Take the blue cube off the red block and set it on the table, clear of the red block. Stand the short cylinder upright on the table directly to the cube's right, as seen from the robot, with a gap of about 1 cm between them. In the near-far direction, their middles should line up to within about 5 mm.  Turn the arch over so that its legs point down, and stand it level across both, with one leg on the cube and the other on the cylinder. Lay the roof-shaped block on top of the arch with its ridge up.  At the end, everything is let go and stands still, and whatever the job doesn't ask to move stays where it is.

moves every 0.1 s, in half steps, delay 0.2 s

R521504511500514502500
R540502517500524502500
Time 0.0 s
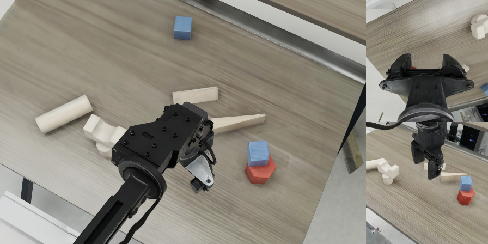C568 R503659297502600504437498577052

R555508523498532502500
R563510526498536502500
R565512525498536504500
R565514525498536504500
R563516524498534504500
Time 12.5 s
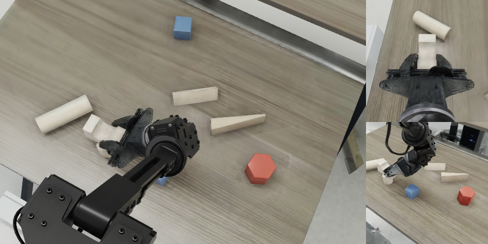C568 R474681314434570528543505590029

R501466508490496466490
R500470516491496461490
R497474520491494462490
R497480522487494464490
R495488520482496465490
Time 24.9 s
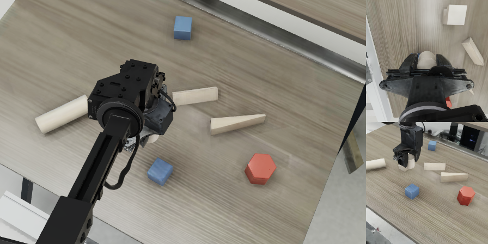C568 R491668311499600501550499586029

R545508445502502498490
R540512455
R526532473
R516550484
R510558483
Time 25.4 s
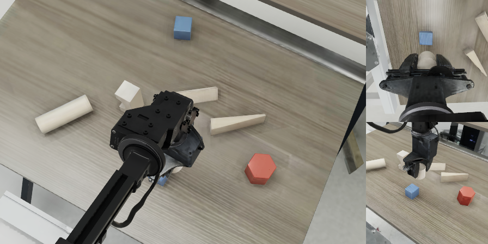C568 R499667300499600500551500586029

R507540489
R503534492
R500532498
R500532498
R500526498498500502490
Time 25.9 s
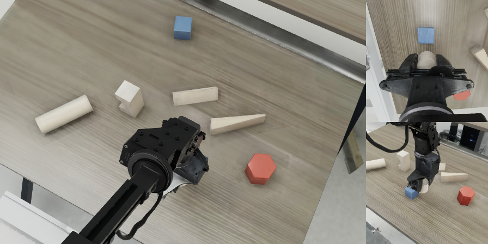C568 R501677298500600503552497585029

R500520498
R502518500
R500512500
R500512500
R500514498
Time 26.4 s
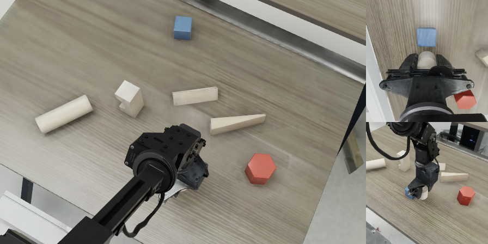C568 R501683297500600502552499585029

R500516500
R500510500
hold
hold
hold
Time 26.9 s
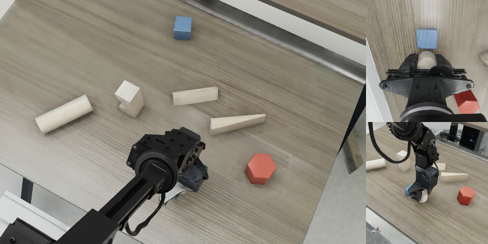C568 R501686297499600502552499585029

R500504500
R500510500
R498512498
R498510498
R500508498
R500506500
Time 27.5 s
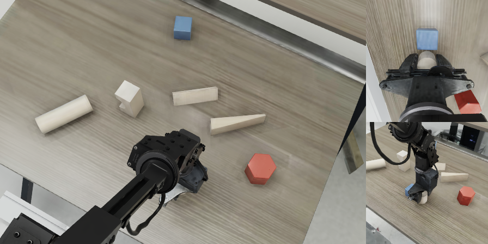C568 R501687297499600502552499585029

R500504500500500502516
R500502500500500502516
R502500500500500500513
hold
hold
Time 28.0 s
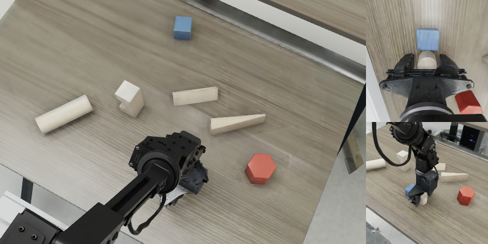C568 R501688297499600501552499586043

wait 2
R502484502502500500509
R503470504502500498509
R501460506502500498505
R501454504
R491448519511500509500
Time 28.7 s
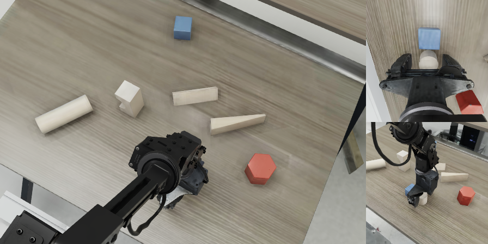C568 R501687296499600501551500586051

R481444534517500522500
R473450549519500527500
R466460556518498529500
R475478535510498517500
R475480537510498519500
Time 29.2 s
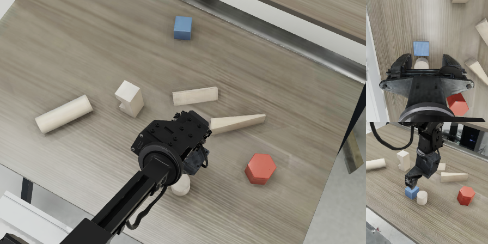C568 R497676304484598512552499585051

R463478552514498528500
R475484539510496517500
R473486537510496519500
R463480552514498528500
R473486537510498517500
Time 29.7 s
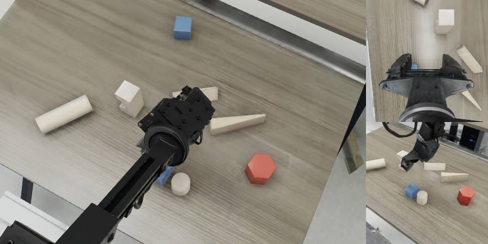C568 R492671314468592523553498585051

R471490535508496517500
R466486544511496524500
R471488541512496520500
R476500531510496515500
R478506529508498515500
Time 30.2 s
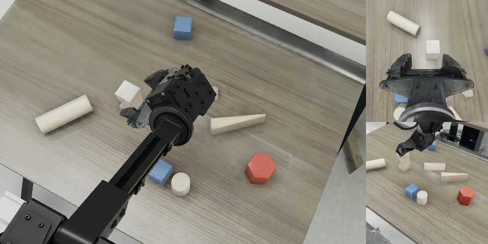C568 R485668325452581533554498584051

R483508526506498513500
R485508522507498511500
R488506519505498509500
R491502511503498504500
R491506505
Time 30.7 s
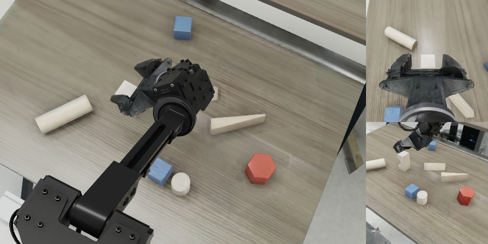C568 R481669330442573537553500585051

R492510501
R494512499498498502500
R494514499
R492510497
R494504499
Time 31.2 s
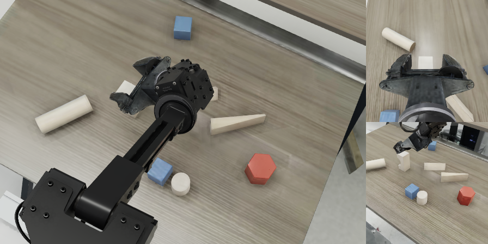C568 R481671332441571538553499585051

R496502501
R496500499
R496500499
R494500499
R496500501
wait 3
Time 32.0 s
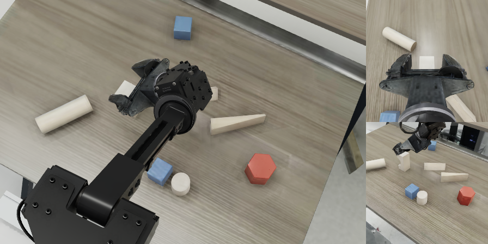C568 R480672331441571537552499585051

hold
R500512500
R498522500
R498544498
R498564498
R499552496496500501494
R501530496496500501494
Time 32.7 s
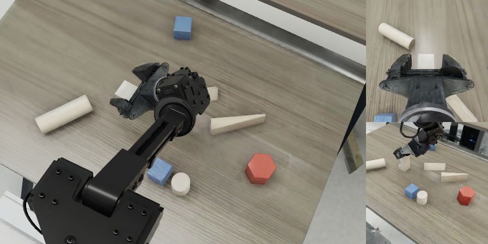C568 R480677332441571538552497585051

R500510500500500500460
R500502502500500500460
R500500500500500500467
R500500500500500500472
R500500500500500500472
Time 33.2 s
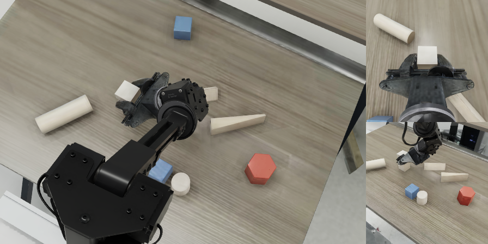C568 R480683331441571537552499585030

R500502500500500500472
R502478502
R502458502
R506456499494500485490
R511460493490500470490
R513464492490500466490
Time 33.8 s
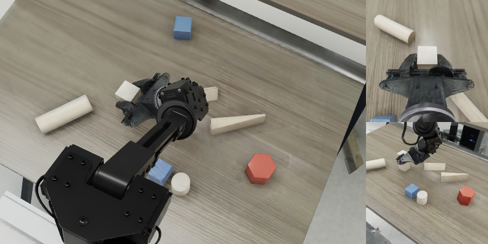C568 R480681331442574535553502584029

R510468485488498468490
R511474479486498468490
R509476477486498468490
R510482471484498468490
R510486469482498469490
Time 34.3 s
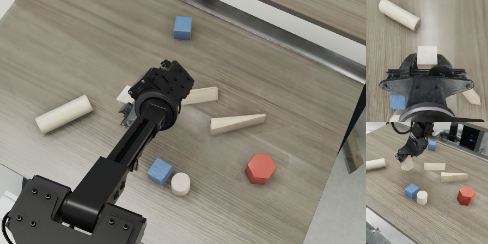C568 R483676325463591521553501585029

R510486471482498469490
R512486471484498468490
R512488471484498468490
R512488471484498468490
R512488473484498468490
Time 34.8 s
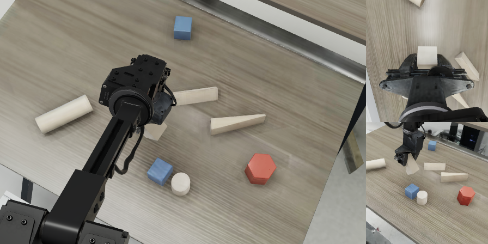C568 R487674319491599507552499585029

R512488471482500469490
R512490471482500469490
R512490471482500467490
R512494469480500467490
R512498469480498467490
